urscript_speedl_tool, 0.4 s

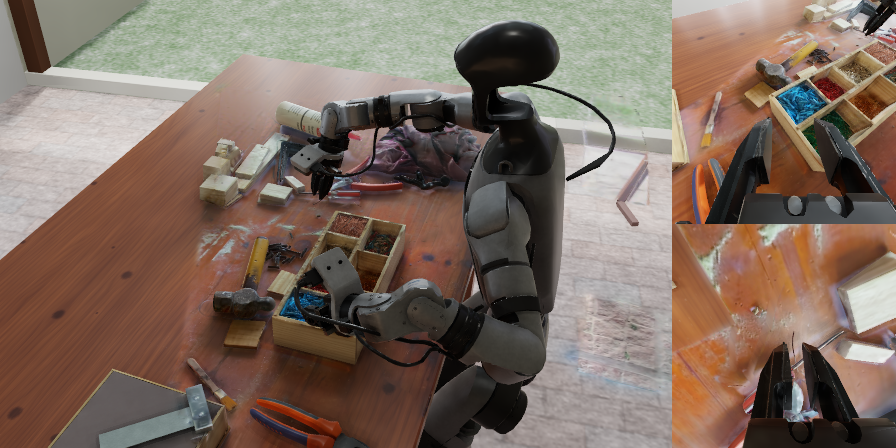R -38 809 1208, -23 96 -14, -72 -8 69, 13. L -28 711 753, -51 53 68, 80 -1 60, 39. Camera 837, 0 59 80, 100 0 0

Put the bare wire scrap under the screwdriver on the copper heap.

speedl(in_tool([-0.015, -0.003, 0.030, 0.00, 0.00, -0.01]), a=5) # right
rq_move(217) # right
speedl(in_tool([0.000, 0.000, 0.000, 0.00, 0.00, 0.00]), a=5) # left
rq_move(126) # left
